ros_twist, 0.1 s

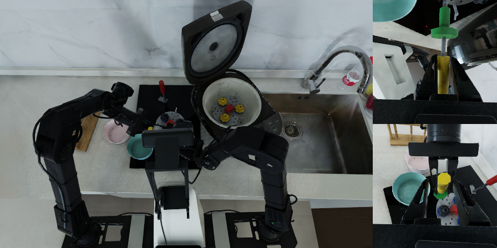R 297 77 404, 55 75 -37, 84 -49 26, 37. L 320 89 360, -20 -71 -68, 84 -48 26, 17. Camera 20 -43 1116, 39 0 -92, -3 -100 -1

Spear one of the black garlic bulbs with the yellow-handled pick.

right_twist: {linear: {x: 0.018, y: 0.019, z: -0.007}, angular: {x: 0.00, y: 0.00, z: 0.00}}
right_gripper: {position: 0.037}
left_twist: {linear: {x: 0.000, y: 0.000, z: 0.000}, angular: {x: 0.00, y: 0.00, z: 0.00}}
left_gripper: {position: 0.000}
